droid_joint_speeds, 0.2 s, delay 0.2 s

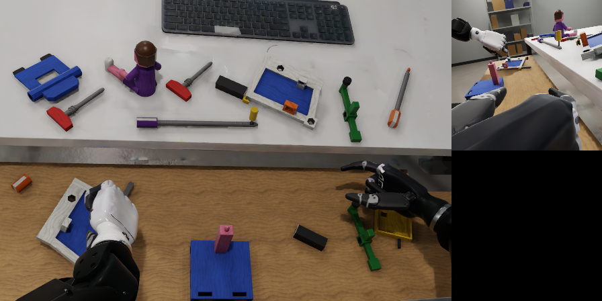R joints -23 -16 -11 38 -1 -2 43, 472 -142 -10, 6 100 -2, 99 -6 -15, 56, tips -22 81 169, -24 151 176, -27 102 120, -46 104 116, -64 103 111. L joints -22 43 -57 -14 94 20 -44, 381 289 -45, 28 52 -81, 89 -45 2, 32, tips -6 89 165, -5 141 176, 7 99 122, 26 105 118, 44 109 116. Camera 8 192 713, 57 -13 -81, -2 -99 14

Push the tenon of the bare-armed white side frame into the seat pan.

[0.00, 0.00, 0.00, 0.00, 0.00, 0.00, 0.00, 0.37, 0.000, 0.000, 0.000, 0.000, 0.000, 0.000, 0.000, 0.000, 0.000, 0.000, 0.000, 0.000, 0.000, 0.000, 0.000, 0.14, -0.14, 0.28, 0.05, 0.34, -0.22, -0.11, 0.59, 0.000, 0.000, 0.000, 0.000, 0.000, 0.000, 0.000, 0.000, 0.000, 0.000, 0.000, 0.000, 0.000, 0.000, 0.000]
